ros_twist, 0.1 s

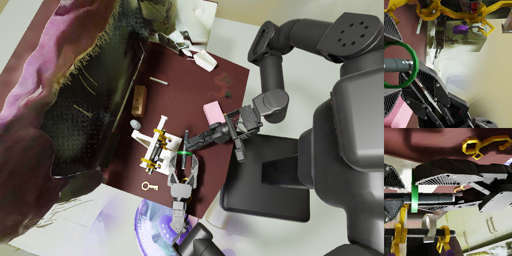R 384 3 118, 78 43 -46, 49 4 87, 14. L 391 37 99, 8 -100 1, -100 -8 -1, 63. Camera 348 126 859, 4 -25 -97, -99 -17 0

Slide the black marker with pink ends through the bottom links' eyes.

right_twist: {linear: {x: 0.000, y: 0.000, z: 0.000}, angular: {x: 0.00, y: 0.00, z: 0.00}}
right_gripper: {position: 0.000}
left_twist: {linear: {x: -0.003, y: -0.020, z: -0.014}, angular: {x: 0.00, y: 0.00, z: 0.00}}
left_gripper: {position: 0.023}
